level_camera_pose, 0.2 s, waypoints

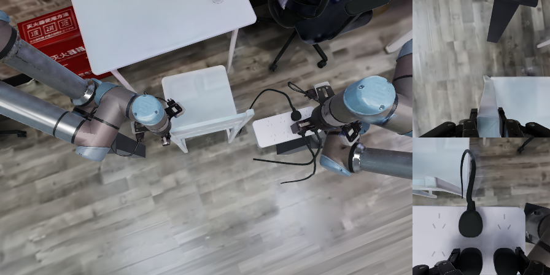R 327 745 166, 0 100 0, 96 0 27, 74. L -162 891 180, 0 100 0, -21 0 98, 29. Camera 1739, -1 98 17, 100 1 0
R582686292500600500596500527074 L460723295500600500479500598029

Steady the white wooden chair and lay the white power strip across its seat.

R577686322500600500598500522034 L460723295500600500479500598000
